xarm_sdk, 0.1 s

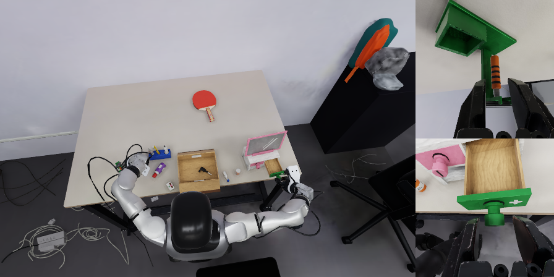R 243 -393 70, 68 26 -69, 17 -96 -20, 36. L 344 346 74, 20 62 -76, -95 31 1, 23. Camera -134 -40 1051, 54 -2 -84, -5 -100 -1
right.set_servo_cartesian([242.7, -393.0, 70.4, -163.5, -44.0, -1.9])
right.set_gripper_position(356)
left.set_servo_cartesian([344.0, 346.4, 73.9, 179.5, 40.5, -108.6])
left.set_gripper_position(233)

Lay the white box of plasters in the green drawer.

right.set_servo_cartesian([226.7, -386.5, 92.2, -163.9, -43.6, 1.1])
right.set_gripper_position(519)
left.set_servo_cartesian([344.2, 346.3, 74.0, 179.5, 40.5, -108.6])
left.set_gripper_position(242)
